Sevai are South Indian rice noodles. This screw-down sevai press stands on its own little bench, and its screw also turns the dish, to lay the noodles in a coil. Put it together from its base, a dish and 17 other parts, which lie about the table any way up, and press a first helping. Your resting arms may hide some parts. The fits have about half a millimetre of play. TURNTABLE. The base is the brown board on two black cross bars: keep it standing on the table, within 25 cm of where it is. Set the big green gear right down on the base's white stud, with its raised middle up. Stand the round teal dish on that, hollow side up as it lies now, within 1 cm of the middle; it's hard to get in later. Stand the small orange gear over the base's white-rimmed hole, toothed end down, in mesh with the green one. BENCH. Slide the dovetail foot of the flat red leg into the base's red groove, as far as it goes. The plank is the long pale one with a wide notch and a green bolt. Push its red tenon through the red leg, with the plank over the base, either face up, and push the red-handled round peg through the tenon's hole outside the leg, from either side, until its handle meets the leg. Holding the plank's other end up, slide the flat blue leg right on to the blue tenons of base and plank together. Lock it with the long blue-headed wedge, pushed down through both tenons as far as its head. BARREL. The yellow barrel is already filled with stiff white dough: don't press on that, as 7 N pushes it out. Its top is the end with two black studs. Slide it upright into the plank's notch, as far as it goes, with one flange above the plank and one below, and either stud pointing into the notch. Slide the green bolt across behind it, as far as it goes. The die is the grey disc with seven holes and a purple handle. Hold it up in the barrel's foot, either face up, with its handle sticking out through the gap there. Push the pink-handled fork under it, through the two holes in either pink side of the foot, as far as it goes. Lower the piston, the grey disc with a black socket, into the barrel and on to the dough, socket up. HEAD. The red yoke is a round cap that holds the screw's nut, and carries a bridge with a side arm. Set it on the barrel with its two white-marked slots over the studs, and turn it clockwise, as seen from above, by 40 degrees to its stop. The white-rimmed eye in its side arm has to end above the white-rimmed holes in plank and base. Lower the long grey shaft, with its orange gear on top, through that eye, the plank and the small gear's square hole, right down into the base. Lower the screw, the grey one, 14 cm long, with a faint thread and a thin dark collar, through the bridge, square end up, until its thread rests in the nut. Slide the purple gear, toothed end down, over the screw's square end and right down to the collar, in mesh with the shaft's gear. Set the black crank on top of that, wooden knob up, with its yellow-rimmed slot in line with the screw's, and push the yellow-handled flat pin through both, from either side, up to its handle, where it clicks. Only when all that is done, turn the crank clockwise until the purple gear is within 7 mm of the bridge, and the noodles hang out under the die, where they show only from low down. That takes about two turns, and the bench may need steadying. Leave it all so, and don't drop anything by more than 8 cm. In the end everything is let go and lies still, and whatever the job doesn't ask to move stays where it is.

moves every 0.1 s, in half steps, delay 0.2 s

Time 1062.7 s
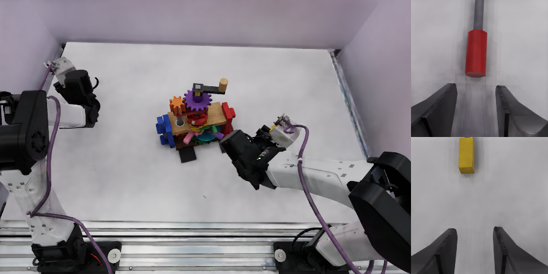C563 R555663332554542573578508438026 L390668380435534568573500569030

R502506551500504492500
R496492540505502497500
R493484539511502503500
R492480541514502507500
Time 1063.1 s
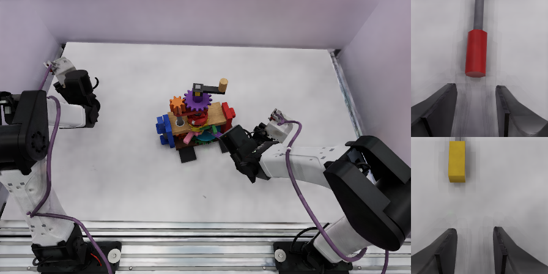C563 R558668336558542570578496438026 L390668380435534568573500569030

R496482542514502507500
R497484540512502507500
R497484538512502507500
R496486536512502507500
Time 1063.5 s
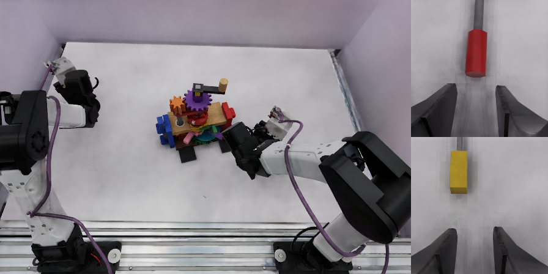C563 R559669338558542570578495438026 L390668380435534568573500569030

R498488533512502505500
R495488528512502505500
R494484524512502505500
R491482521512502507500
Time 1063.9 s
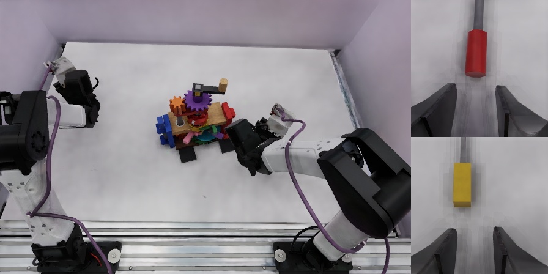C563 R560670341558542570578495438026 L390668380435534568573500569030

R492482518512502507500
R492482516512502505500
R494482516512502505500
R495484514510502506500
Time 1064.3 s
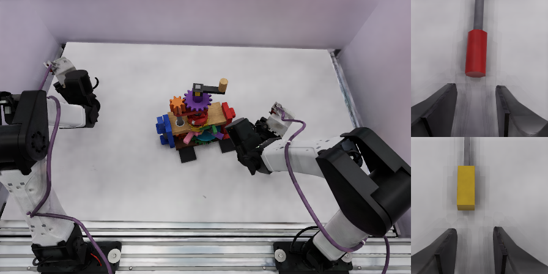C563 R560670342558542570578496438026 L390668380435534568573500569030

R497486511509502504500
R498488509507502502500
R499488504
R499490504
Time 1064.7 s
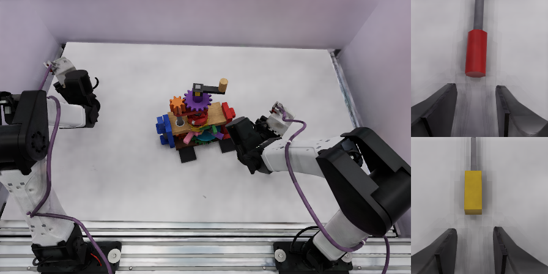C563 R559669343557541571578499438026 L390668380435534568573500569030

R500490502
R500492502
R500492502
R500492502
R500492502
R500492502
R500492502
R500494502
hold
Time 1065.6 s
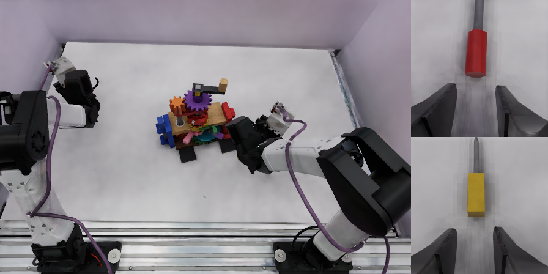C563 R559668344557540572578500438026 L390668380435534568573500569030

hold
hold
hold
hold
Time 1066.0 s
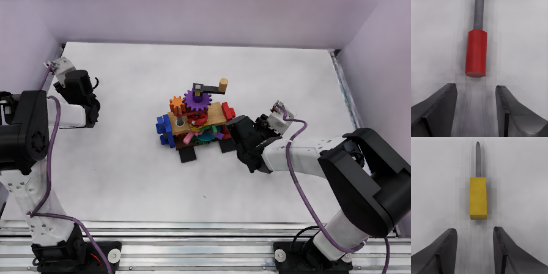C563 R559668344557540572578501437026 L390668380435534568573500569030

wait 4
R502504501495500503500
R507504504491500506500
R510506508486500510500
R509510510481498515500
R505516511478494518500
R502520510476492520500
R502526510476490518500
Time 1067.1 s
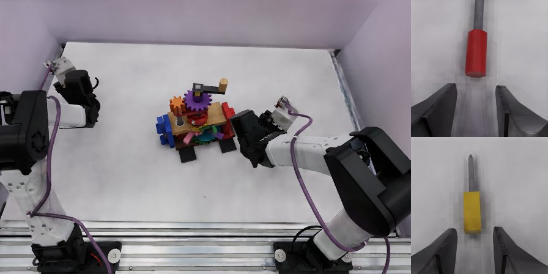C563 R562666346559543569576501435026 L390668380435534568573500569030

R503528512477490516500
R496524509481490513500
R494526508484490510500
R493530506487490507500
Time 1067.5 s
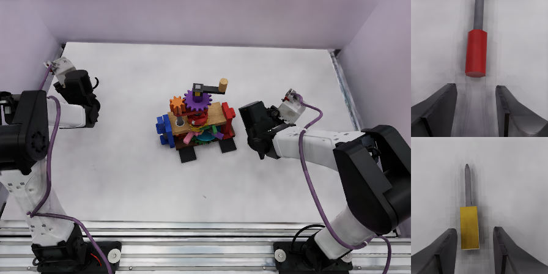C563 R565667348556551565575501434026 L390668380435534568573500569030

R495534505489490505500
R498536509491490504500
R497538513491492504500
R497538511491492504500
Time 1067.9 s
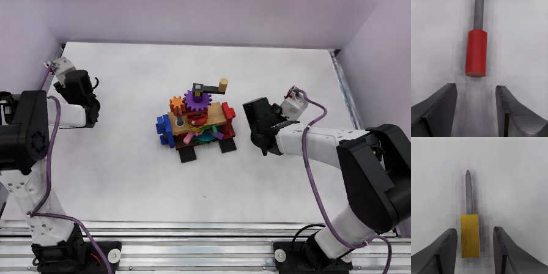C563 R566667350554554565576501435026 L390668380435534568573500569030

R494536508491492504500
R489528507493492506500
R485524508496492507500
R485526506495492505500
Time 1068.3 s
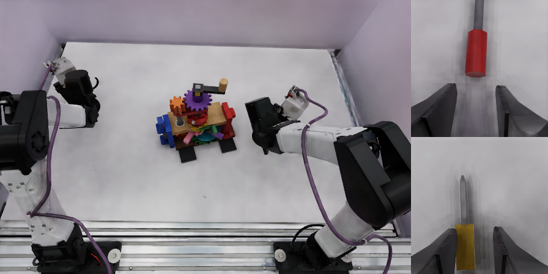C563 R567669350555554564576500435026 L390668380435534568573500569030

R487526505495492505500
R487526505495492505500
R488522503495494505500
R492516502497496503500
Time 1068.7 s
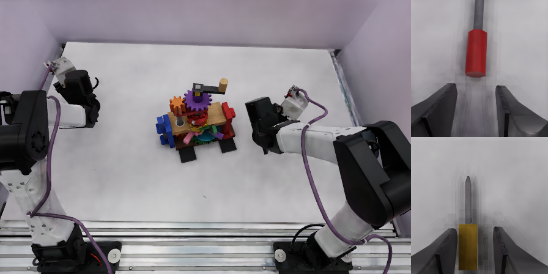C563 R567670351554555564577500436026 L390668380435534568573500569030

R496508501
hold
hold
hold
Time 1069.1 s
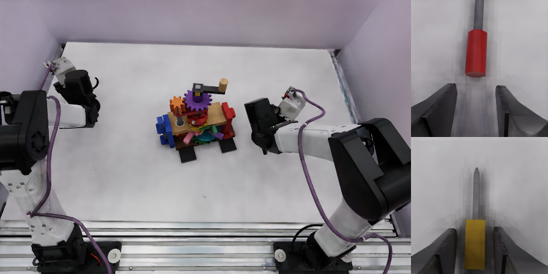C563 R565673351551557565578500438026 L390668380435534568573500569030

R503500497
R503500497
R503500497
R503500497
hold
R503500497
hold
R501500498500500500473
R501500498500500500473
R501500498500500500483
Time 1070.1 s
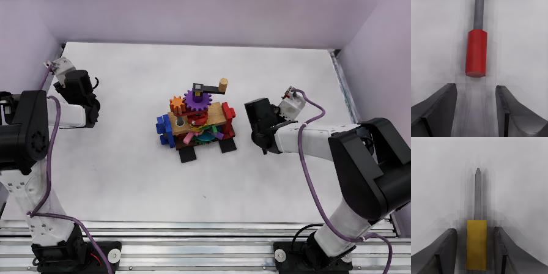C563 R565673352551557565578501438022 L390668380435534568573500569030

R501500498500500500488
R501500498500500500488
R501500498500500500488
R501488498
R501476498
R501458498
R501440498
R500428500
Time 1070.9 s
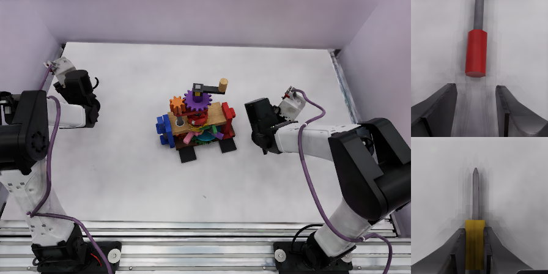C563 R566672351551557564578500438012 L390668380435534568573500569030

R497424505
R496442507
R497462505
R499478502
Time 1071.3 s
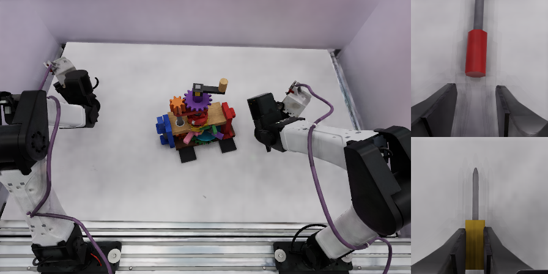C563 R566665351551557565578501438012 L390668380435534568573500569030

R499480502
R497478505
R496478507
R496482507
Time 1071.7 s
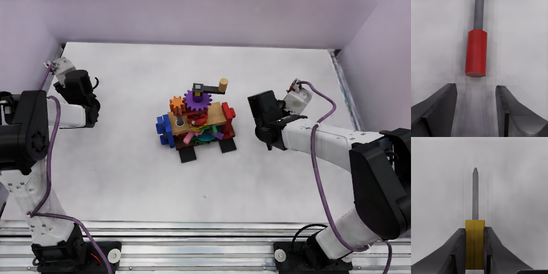C563 R566664350551558564578499438012 L390668380435534568573500569030

R497488505
hold
hold
hold
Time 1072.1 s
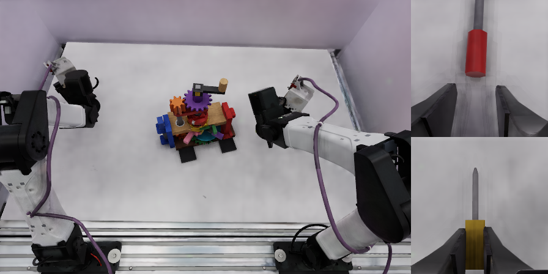C563 R566661351551557565578501438012 L390668380435534568573500569030

hold
R494492485495498497490
R488484468491496496490
R467460457492490494490
R445440454497482495490
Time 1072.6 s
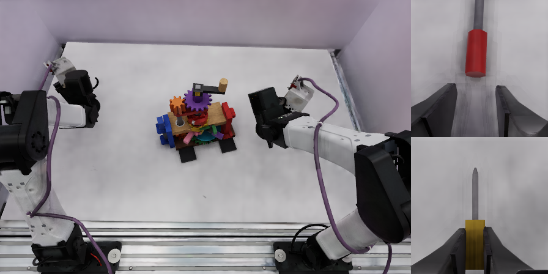C563 R566661350551558564578499438012 L390668380435534568573500569030

R424420453499478496490
R420412452501476496490
R418410450501476494490
R419414448502476491490
